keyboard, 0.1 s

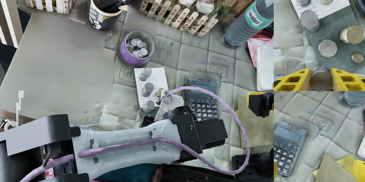R 517 576 238, -25 78 58, 92 0 39, 93. L 225 649 131, 10 94 33, 97 -2 -25, 25. Camera 722, 26 91 32, 96 -27 0

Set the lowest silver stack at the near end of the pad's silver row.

L> d6 f3 s4 x25
